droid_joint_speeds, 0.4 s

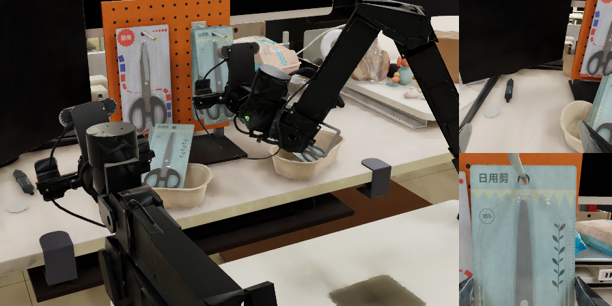R joints 50 120 59 80 52 -16, 421 -16 192, 98 -6 18, -7 -100 1, 81. L joints 2 2 1 -2 1 -5, 246 304 155, 100 -1 -7, 0 -100 9, 89. Camera -582 487 517, 81 -42 -40, -46 -89 0

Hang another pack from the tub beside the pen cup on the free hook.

[0.06, -0.29, -0.31, -0.28, 0.00, 0.20, 0.00, 0.00, 0.00, 0.00, 0.00, 0.00, 0.00, 0.00]
